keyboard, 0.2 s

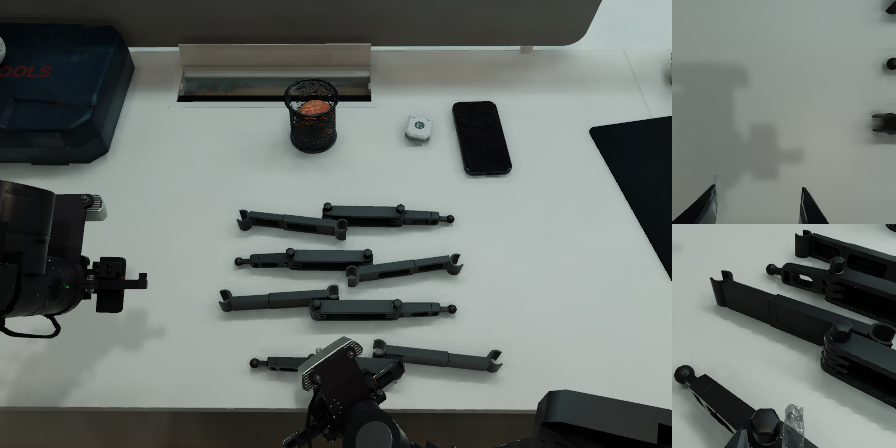R -35 683 199, -53 36 77, 82 1 57, 14. L -294 571 264, 0 90 43, 100 0 -1, 40. Camera 724, -1 85 52, 100 1 0

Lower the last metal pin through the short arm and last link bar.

R> a1 r2 s1 z10 L> z20
